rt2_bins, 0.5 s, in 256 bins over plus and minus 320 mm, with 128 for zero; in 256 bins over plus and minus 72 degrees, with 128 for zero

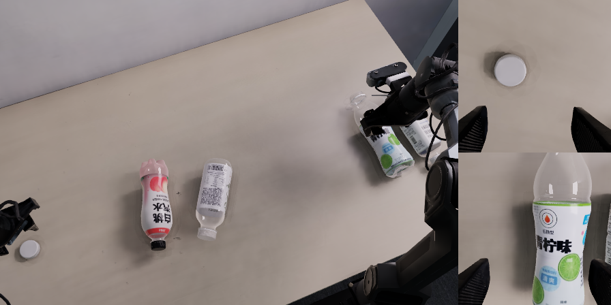R 309 -468 123, 14 2 -99, -2 -100 -2, 78. L 353 332 109, 7 -8 -99, 33 -94 10, 63. Camera 1 18 945, 40 -16 -90, -36 -93 0

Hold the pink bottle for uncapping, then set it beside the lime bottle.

0 132 181 131 129 131 129 52 117 105 153 130 88 68 91
